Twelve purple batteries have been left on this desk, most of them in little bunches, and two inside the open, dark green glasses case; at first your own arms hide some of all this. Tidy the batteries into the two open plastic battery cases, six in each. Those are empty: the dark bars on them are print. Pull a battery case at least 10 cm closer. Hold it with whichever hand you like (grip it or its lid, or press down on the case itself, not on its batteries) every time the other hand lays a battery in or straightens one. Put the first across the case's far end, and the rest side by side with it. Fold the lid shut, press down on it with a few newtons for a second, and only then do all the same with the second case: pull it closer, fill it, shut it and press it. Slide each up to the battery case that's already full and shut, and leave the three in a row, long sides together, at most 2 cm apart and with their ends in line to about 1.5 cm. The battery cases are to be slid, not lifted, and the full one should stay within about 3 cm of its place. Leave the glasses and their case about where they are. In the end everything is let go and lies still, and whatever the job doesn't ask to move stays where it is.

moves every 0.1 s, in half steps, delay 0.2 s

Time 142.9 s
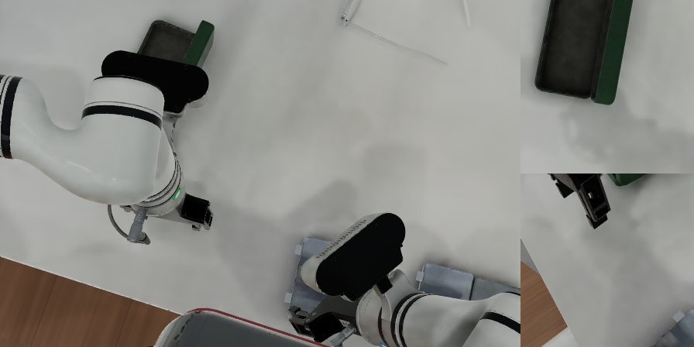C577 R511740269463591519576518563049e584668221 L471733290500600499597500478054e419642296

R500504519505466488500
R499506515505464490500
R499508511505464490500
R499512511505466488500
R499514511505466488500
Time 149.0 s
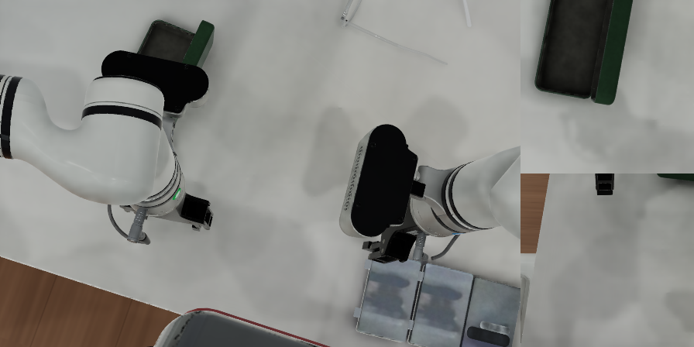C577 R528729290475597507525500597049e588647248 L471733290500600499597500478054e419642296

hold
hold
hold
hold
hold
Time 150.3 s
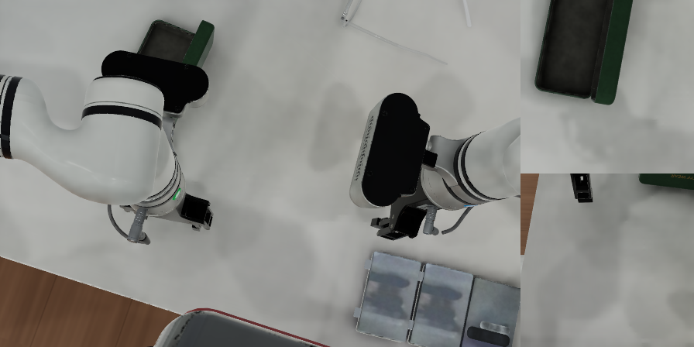C577 R530726294475597507525500597049e588644251 L471733290500600499597500478054e419642296

done
